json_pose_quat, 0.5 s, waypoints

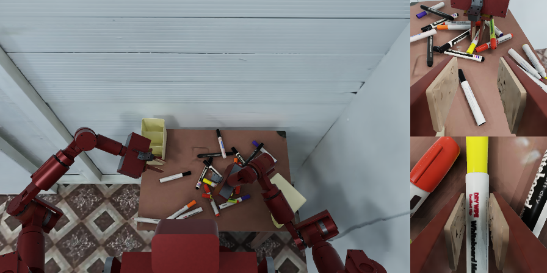R 399 -90 18, 16 30 -94, 88 -47 0, 15. L 429 123 162, -15 -82 -55, -98 18 1, 28. Camera -1 -21 1282, 44 -1 -90, 0 -100 1
{"right": {"position": [0.399, -0.090, 0.018], "rotation": [0.091, -0.846, -0.505, -0.149], "gripper": 0.015}, "left": {"position": [0.429, 0.123, 0.162], "rotation": [0.367, 0.565, -0.675, 0.302], "gripper": 0.028}}

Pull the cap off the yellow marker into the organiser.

{"right": {"position": [0.398, -0.092, 0.053], "gripper": 0.000}, "left": {"gripper": 0.029}}
